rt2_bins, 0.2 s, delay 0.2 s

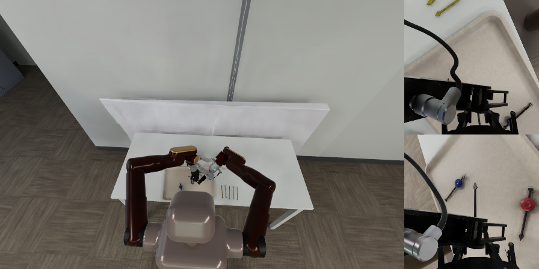R 410 4 66, -29 55 -78, 79 -32 -53, 28. L 421 31 73, -7 -12 -99, -89 46 1, 21. Camera -118 -35 1232, 63 4 -77, 7 -100 1

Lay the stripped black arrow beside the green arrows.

0 128 128 128 128 128 128 255 128 128 128 128 128 128 215
